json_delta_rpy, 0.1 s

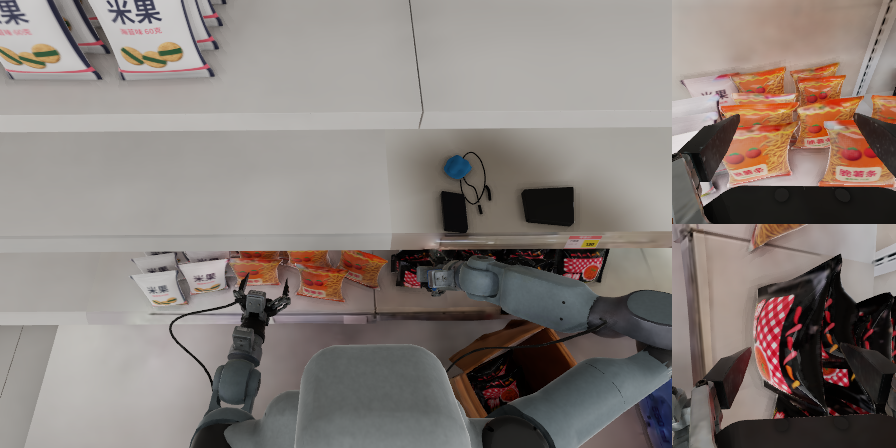R 467 -222 112, 39 23 -89, 91 4 41, 85. L 416 222 232, 95 -13 -30, -14 -99 -3, 101. Camera 22 37 1323, 45 0 -89, -1 -100 -1

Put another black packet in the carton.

{"right": {"position": {"x": 0.7, "y": -0.2, "z": -8.1}, "rotation": {"roll": -0.2, "pitch": 0.0, "yaw": 0.1}, "grip": 0.85}}
